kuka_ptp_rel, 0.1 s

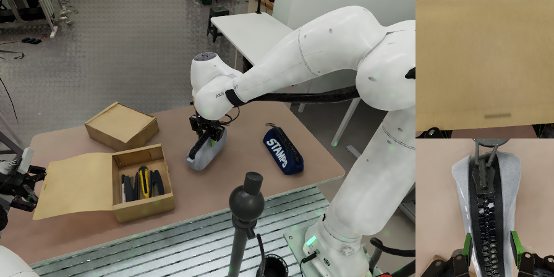R joints 33 0 3 -129 0 130 91, 420 -104 90, 0 -1 -100, -78 -62 1, 49. L joints -49 -53 79 -151 11 120 103, 350 429 78, -2 -71 -71, -100 2 0, 83. Camera -216 87 741, 69 -21 -69, -29 -96 0

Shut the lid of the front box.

R: PTP_REL {A1 -0.39, A2 -4.17, A3 -1.44, A4 -4.66, A5 -0.16, A6 0.57, A7 -8.49}
R: GRIP(8.9)
L: PTP_REL {A1 1.21, A2 -1.25, A3 -4.10, A4 0.77, A5 -1.54, A6 -2.39, A7 -2.32}
L: GRIP(83.0)
